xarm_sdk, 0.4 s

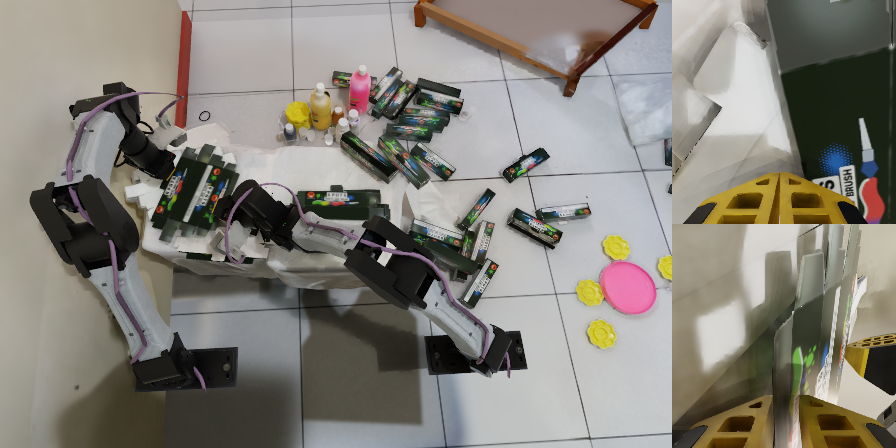R 344 245 23, 30 82 -49, 16 46 87, 12. L 450 382 28, -1 -4 -100, -51 -86 4, 0. Camera 33 -8 846, 31 -2 -95, -5 -100 0
right.set_servo_cartesian([344.2, 244.8, 22.9, 119.1, 0.3, 159.8])
right.set_gripper_position(110)
left.set_servo_cartesian([449.9, 382.4, 27.7, 177.6, -0.7, -31.0])
left.set_gripper_position(0)

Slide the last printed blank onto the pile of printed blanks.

right.set_servo_cartesian([352.3, 244.0, 74.8, 103.9, 0.9, 159.1])
right.set_gripper_position(0)
left.set_servo_cartesian([449.0, 381.6, 23.2, 177.1, 0.0, -30.7])
